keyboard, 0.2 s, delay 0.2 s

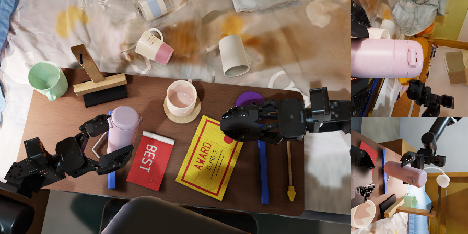R 115 644 152, -94 35 0, 1 0 100, 0. L -120 705 145, 89 9 44, 45 -17 -88, 65. Camera 925, 0 97 26, 100 0 0

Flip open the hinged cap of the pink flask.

R> a26 r6 w5 q1 j1 L> d20 w4 i3 e3 l3 x41
